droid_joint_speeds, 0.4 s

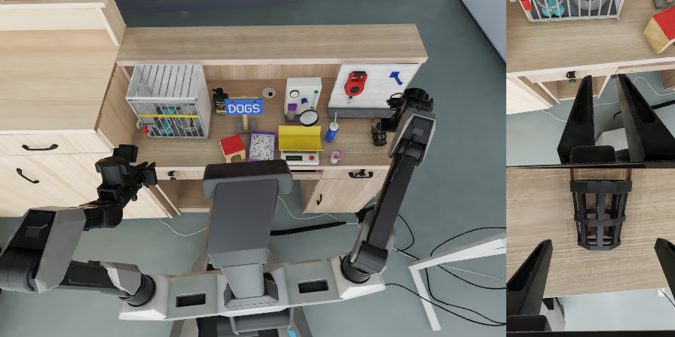R joints -30 150 -128 43 9 -18, 467 -579 89, 31 -6 -95, -18 -98 0, 80. L joints -11 81 -21 -33 0 0, 315 266 265, 82 -18 -55, -19 -98 4, 19. Camera -109 -16 997, 46 -3 -89, -10 -100 -2

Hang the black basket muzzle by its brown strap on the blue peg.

[0.05, 0.36, -0.35, -0.01, -0.03, 0.06, 0.23, 0.00, 0.00, 0.00, 0.00, 0.00, 0.00, 0.81]
